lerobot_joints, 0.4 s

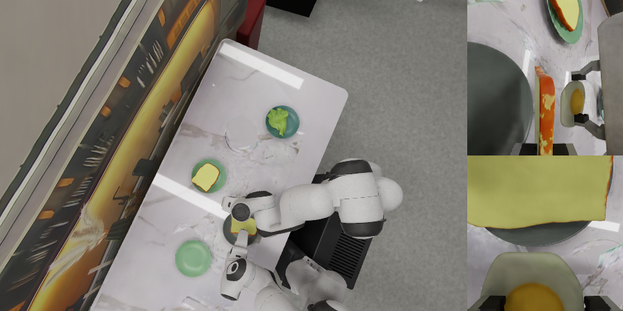R joints 15 16 15 -142 -9 152 -16, 395 17 93, -7 -4 -100, 99 15 -7, 53. L joints -3 3 6 -158 -80 129 111, 356 135 124, 11 -76 -64, 9 -63 77, 9. Camera 483 -63 1361, 4 -9 -99, -92 -40 0
{"right_j1.pos": 14.7, "right_j2.pos": 15.7, "right_j3.pos": 15.4, "right_j4.pos": -141.5, "right_j5.pos": -9.2, "right_j6.pos": 152.2, "right_j7.pos": -16.2, "right_grip.pos": 68, "left_j1.pos": -2.5, "left_j2.pos": 3.5, "left_j3.pos": 5.8, "left_j4.pos": -157.6, "left_j5.pos": -80.0, "left_j6.pos": 128.5, "left_j7.pos": 110.7, "left_grip.pos": 12}

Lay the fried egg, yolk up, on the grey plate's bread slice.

{"right_j1.pos": 15.0, "right_j2.pos": 14.3, "right_j3.pos": 15.4, "right_j4.pos": -142.9, "right_j5.pos": -8.7, "right_j6.pos": 152.7, "right_j7.pos": -16.3, "right_grip.pos": 66, "left_j1.pos": -2.7, "left_j2.pos": 3.2, "left_j3.pos": 5.8, "left_j4.pos": -157.7, "left_j5.pos": -79.4, "left_j6.pos": 130.0, "left_j7.pos": 109.4, "left_grip.pos": 13}
